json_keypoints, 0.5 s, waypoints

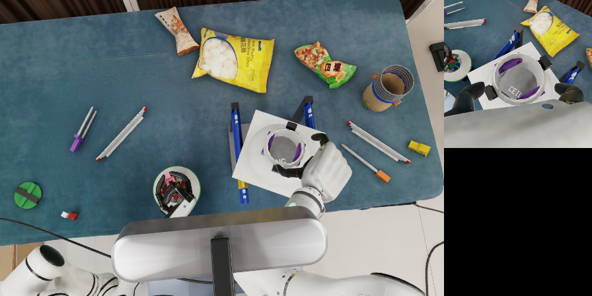R 348 -181 340, 54 36 -77, 56 -83 0, 90, tips -2 78 138, -10 158 146, -18 69 92, -34 75 80, -50 77 69. L 365 114 174, 94 28 -16, 29 -96 0, 11, tips -3 101 112, 16 115 143, 21 69 88, 37 74 78, 53 78 69. Camera 199 -6 1119, 22 -3 -97, -11 -99 0
{"right": {"points": [283.4, -223.3, 432.3, 317.1, -134.8, 340.2, 378.5, -226.3, 340.7], "thumb": [-1.8, 78.3, 137.6], "index": [-10.5, 157.9, 145.8], "middle": [-17.9, 69.4, 92.4], "ring": [-34.4, 74.8, 80.5], "little": [-50.5, 76.9, 68.9]}, "left": {"points": [251.9, 80.1, 193.9, 369.8, 99.0, 174.2, 360.7, 129.2, 174.2], "thumb": [-2.8, 100.8, 112.2], "index": [16.4, 115.0, 143.4], "middle": [20.5, 68.8, 87.7], "ring": [37.1, 73.9, 77.9], "little": [53.2, 77.6, 69.1]}}

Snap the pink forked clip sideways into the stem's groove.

{"right": {"points": [283.3, -223.2, 432.2, 315.5, -132.5, 340.2, 380.0, -228.6, 340.7], "thumb": [-1.7, 78.9, 137.3], "index": [-10.6, 157.2, 146.0]}, "left": {"points": [250.6, 79.5, 193.8, 368.5, 98.0, 173.6, 359.6, 128.0, 173.6], "thumb": [-2.7, 100.6, 112.5], "index": [16.4, 114.8, 143.4], "middle": [20.5, 68.8, 87.6]}}
